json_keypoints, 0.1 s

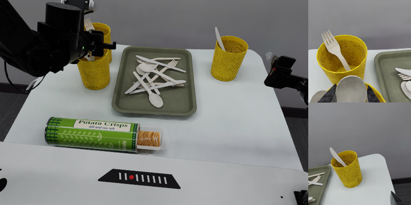R 242 -293 202, 98 5 -18, 1 -98 -22, 88. L 393 163 143, 92 -10 -39, -11 -99 0, 30. Camera -166 -13 507, 68 0 -73, 4 -100 3
{"right": {"points": [124.2, -299.0, 223.6, 241.8, -240.8, 214.2, 242.6, -346.0, 190.5]}, "left": {"points": [282.8, 174.7, 189.2, 390.1, 138.2, 142.7, 395.4, 187.7, 142.8]}}

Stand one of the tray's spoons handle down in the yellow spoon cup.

{"right": {"points": [124.3, -299.0, 223.7, 241.9, -240.8, 214.3, 242.6, -346.0, 190.6]}, "left": {"points": [283.8, 174.2, 181.7, 392.5, 152.1, 135.0, 394.7, 172.0, 134.9]}}
